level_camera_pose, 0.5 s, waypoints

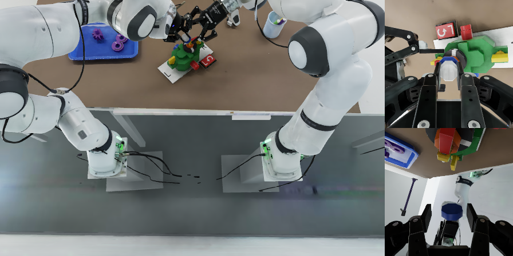R -3 805 659, -79 43 -45, 57 23 -79, 57. L -20 784 637, 37 91 21, -79 42 -44, 24. Camera 1001, 1 95 31, 100 -1 0
R499701415421543455557523421057 L495696409537591521421542456024

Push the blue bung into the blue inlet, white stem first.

R498703413421543456557523421058 L495696409537591521421542456000
